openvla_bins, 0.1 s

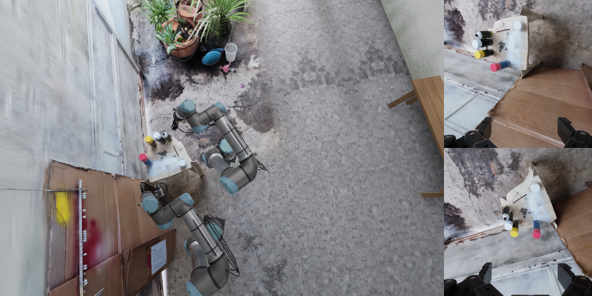R -320 -179 1447, -46 16 87, -15 95 -26, 87. L -474 286 1351, -40 3 92, 33 94 11, 88. Camera 2235, 0 -23 -97

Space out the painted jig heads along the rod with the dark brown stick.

128 128 128 128 128 128 254 120 108 148 135 130 116 255
